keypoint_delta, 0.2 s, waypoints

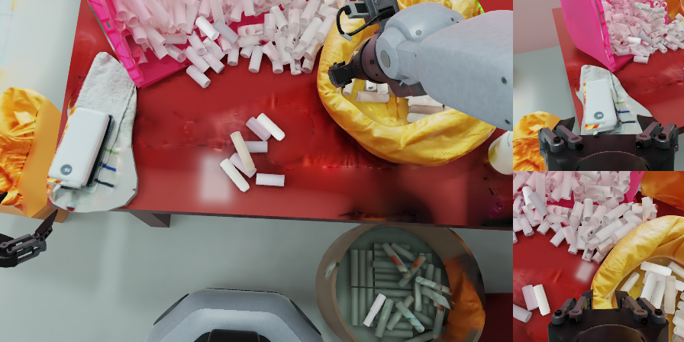R 152 777 392, -15 93 34, 92 0 39, 33. L -373 761 149, 25 57 78, 95 3 -32, 90. Camera 907, 0 97 26, 100 0 0

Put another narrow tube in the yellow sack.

R387521435498503491506503495
